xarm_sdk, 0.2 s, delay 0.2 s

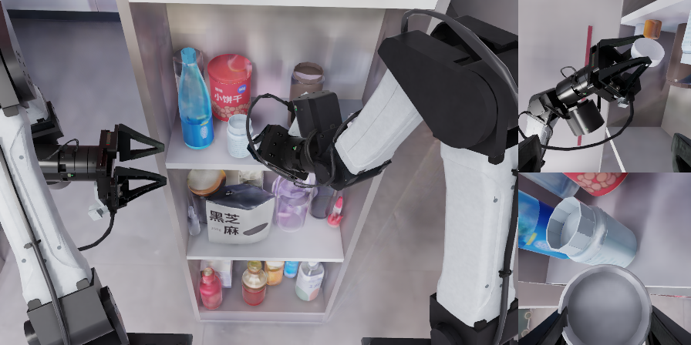R 386 21 -290, 60 55 -58, 8 -76 -64, 50. L 296 197 -232, 18 -97 -19, 97 21 -14, 84. Camera -156 36 283, 65 -1 -76, 1 -100 2
right.set_servo_cartesian([385.7, 20.8, -289.8, -131.9, -30.2, -23.2])
right.set_gripper_position(432)
left.set_servo_cartesian([295.5, 197.3, -232.1, -144.1, 76.6, 137.1])
left.set_gripper_position(730)

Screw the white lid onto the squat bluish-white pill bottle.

right.set_servo_cartesian([319.9, 99.6, -255.4, -107.4, -4.5, -26.7])
right.set_gripper_position(312)
left.set_servo_cartesian([295.3, 197.4, -232.4, -144.0, 76.6, 137.2])
left.set_gripper_position(719)
